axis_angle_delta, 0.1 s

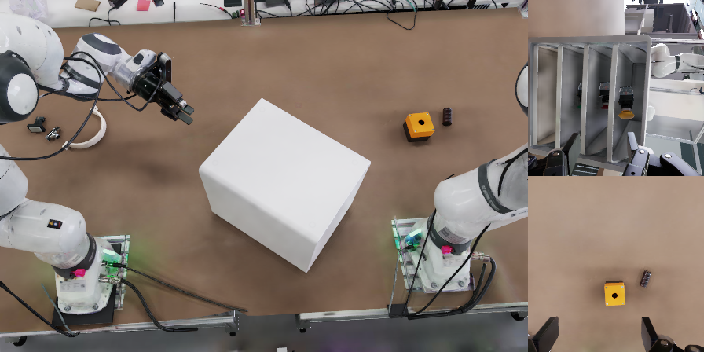R 514 -547 430, -7 0 -100, -2 -100 0, 84. L 337 191 257, -58 -78 -25, -7 -26 96, 49. Camera -301 2 1136, 44 -1 -90, -6 -100 -1

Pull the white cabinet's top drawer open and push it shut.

right gripper: 8.4
left position: -3.1 -5.0 -2.6; rotation: -0.90 0.37 -0.22 13.1; gripper: 4.7
